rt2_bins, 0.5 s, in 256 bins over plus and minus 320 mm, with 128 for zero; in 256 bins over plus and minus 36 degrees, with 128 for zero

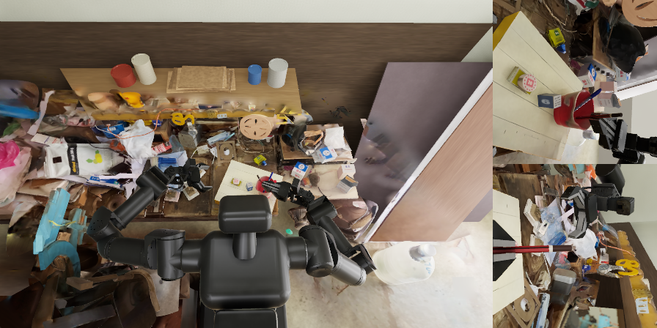R 374 -112 170, 42 90 -11, 91 -42 0, 7. L 414 144 173, 15 -87 -47, -98 -17 0, 106. Camera -149 12 1321, 49 -3 -87, -2 -100 2

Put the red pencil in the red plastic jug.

0 128 128 123 129 128 128 192 128 128 128 128 128 128 0
